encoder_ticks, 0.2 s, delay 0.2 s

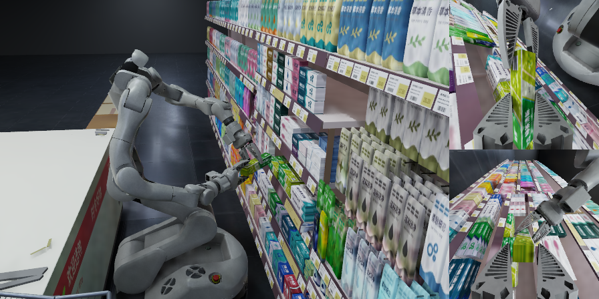R joints -93 -27 -8 -101 -76 30 -18, 328 -28 673, 72 69 1, 2 -3 100, 72. L joints 33 62 58 -125 28 10 -48, 390 32 672, 46 -48 -75, -51 54 -67, 59. Camera -47 -1754 1419, 14 93 -34, 99 -15 0
985,1746,1953,896,1183,2392,1839,72,2426,2749,2706,624,2367,2163,1505,59

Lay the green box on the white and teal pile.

1001,1755,1943,905,1181,2388,1847,72,2426,2749,2706,624,2367,2163,1505,53
